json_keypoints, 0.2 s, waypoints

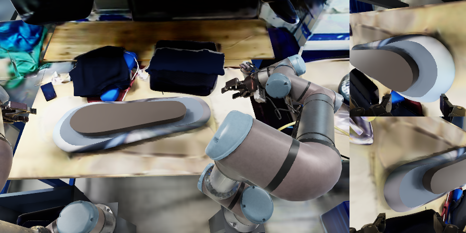R 477 -301 216, 22 61 -76, 0 78 63, 75. L 413 557 237, 25 -60 -76, -3 78 -63, 76. Camera -103 -20 1004, 52 -3 -86, -7 -100 -1
{"right": {"points": [450.8, -374.1, 306.8, 477.1, -337.5, 185.9, 477.2, -263.6, 245.6]}, "left": {"points": [382.1, 628.9, 328.3, 411.2, 594.0, 207.4, 413.9, 519.6, 267.3]}}

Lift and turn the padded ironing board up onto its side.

{"right": {"points": [477.2, -374.9, 211.0, 491.5, -310.6, 99.9, 495.9, -252.2, 175.4]}, "left": {"points": [399.5, 680.5, 219.0, 418.1, 616.8, 108.2, 425.4, 558.9, 183.9]}}
